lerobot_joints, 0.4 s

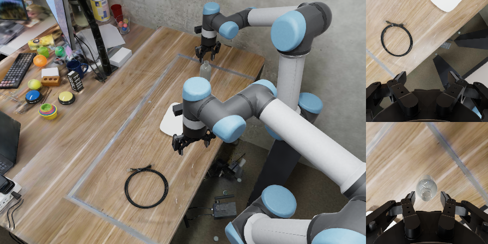R joints -209 -76 105 -118 -90 13, 539 -396 155, 0 0 -100, -67 -74 0, 52. L joints -204 -117 116 -88 -91 19, 322 247 317, -1 -1 -100, -68 -73 1, 85. Camera 112 772 1162, 27 -56 -78, -90 -44 1
{"right_j1.pos": -209.3, "right_j2.pos": -76.4, "right_j3.pos": 105.1, "right_j4.pos": -118.4, "right_j5.pos": -90.0, "right_j6.pos": 13.0, "right_grip.pos": 62, "left_j1.pos": -204.4, "left_j2.pos": -117.3, "left_j3.pos": 116.0, "left_j4.pos": -88.2, "left_j5.pos": -90.8, "left_j6.pos": 18.6, "left_grip.pos": 100}

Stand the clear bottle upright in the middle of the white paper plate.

{"right_j1.pos": -209.1, "right_j2.pos": -76.1, "right_j3.pos": 105.7, "right_j4.pos": -119.3, "right_j5.pos": -90.0, "right_j6.pos": 13.2, "right_grip.pos": 62, "left_j1.pos": -204.4, "left_j2.pos": -117.3, "left_j3.pos": 116.0, "left_j4.pos": -88.2, "left_j5.pos": -90.8, "left_j6.pos": 18.6, "left_grip.pos": 100}
